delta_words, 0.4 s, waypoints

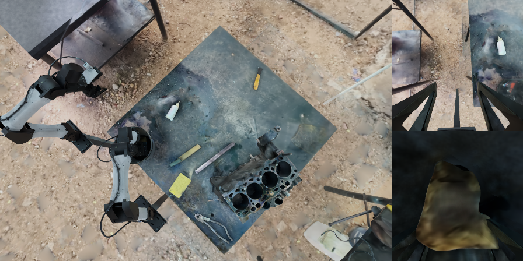R -312 1117 79, -1 100 6, 99 0 13, 81. L -477 986 391, 37 85 38, 71 0 -70, 74. Camera 1249, 0 99 16, 100 0 0

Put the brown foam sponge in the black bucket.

R down 10 near 2 tipnear 2 close 40 L tipaway 0 close 1
